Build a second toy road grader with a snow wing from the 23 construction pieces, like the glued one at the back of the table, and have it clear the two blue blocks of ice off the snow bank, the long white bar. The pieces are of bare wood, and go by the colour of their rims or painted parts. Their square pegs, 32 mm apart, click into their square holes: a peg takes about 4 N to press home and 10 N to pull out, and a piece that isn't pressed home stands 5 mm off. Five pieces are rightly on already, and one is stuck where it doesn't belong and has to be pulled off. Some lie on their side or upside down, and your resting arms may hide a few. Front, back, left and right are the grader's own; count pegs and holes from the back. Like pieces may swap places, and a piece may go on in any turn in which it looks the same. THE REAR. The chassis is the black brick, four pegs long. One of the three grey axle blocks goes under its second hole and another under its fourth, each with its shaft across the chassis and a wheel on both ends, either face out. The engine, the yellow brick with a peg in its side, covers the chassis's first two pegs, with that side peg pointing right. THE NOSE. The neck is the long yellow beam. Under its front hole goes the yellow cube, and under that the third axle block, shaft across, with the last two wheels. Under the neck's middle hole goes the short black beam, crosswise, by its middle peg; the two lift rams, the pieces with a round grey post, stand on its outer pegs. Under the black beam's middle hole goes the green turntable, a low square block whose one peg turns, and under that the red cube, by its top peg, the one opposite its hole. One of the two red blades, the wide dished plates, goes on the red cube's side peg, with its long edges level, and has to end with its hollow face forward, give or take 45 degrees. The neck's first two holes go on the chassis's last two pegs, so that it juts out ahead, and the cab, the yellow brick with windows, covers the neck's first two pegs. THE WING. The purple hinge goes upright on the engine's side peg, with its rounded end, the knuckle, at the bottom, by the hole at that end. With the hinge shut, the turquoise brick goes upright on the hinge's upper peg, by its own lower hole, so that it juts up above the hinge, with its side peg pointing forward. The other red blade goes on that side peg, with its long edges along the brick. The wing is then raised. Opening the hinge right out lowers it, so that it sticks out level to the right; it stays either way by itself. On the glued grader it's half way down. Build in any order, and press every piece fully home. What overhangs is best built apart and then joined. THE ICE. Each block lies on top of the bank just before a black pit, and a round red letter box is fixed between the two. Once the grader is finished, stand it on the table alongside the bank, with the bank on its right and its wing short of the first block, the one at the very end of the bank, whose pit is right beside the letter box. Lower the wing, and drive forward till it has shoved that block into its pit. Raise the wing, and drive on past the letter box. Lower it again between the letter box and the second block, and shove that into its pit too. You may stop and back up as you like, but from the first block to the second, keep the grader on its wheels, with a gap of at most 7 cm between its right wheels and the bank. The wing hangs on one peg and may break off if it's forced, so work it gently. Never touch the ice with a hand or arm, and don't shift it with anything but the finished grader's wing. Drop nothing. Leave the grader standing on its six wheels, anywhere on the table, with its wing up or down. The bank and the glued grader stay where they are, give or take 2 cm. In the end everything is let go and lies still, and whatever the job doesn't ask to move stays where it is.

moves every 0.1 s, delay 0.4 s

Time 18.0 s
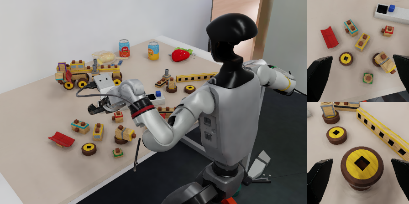C533 R570675569422550538544501590082e624647510 L459643462461565565586500551083e503630408

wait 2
R503493498500500500485 L497504503502498508463
R507486496500500500485 L493508507505496515463
R510479495499500500491 L485522521505490518477
R511474495 L478533532504485518495
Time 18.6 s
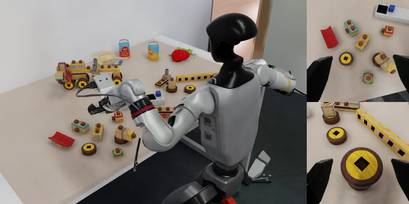C533 R570674569422550538544500590082e624646510 L459643462461565565586500551083e503630408

R500475492500505501500 L475544540502481508500
R489479489500509502500 L474551540500479498500
R466487486500516502500 L474554539496479486500
R452496484499521501500 L475559534492479477500
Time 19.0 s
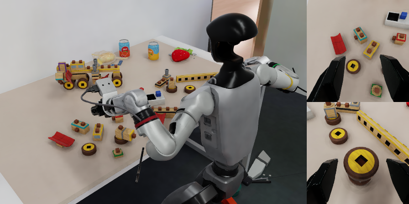C533 R573670568422551537543500590068e626644509 L454647465444553564579511560047e504638409

R443507479498523500500 L481553527489482472500e470495555
R444519475495523497500 L486550519486485469500
R463540479494515496500 L493538510486490472500
R482557484494506495500 L497528505488494475500
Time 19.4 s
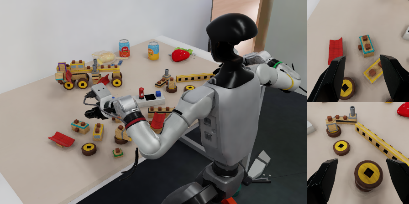C533 R566661565427547550556499583068e625645508 L443660480430552549561509578047e496647422

R497557495498503496500 L500517499491497482500
R496543501 L501510498493499487500
R493529505 L501505497495500494500
R490519507 L501501500497501498500
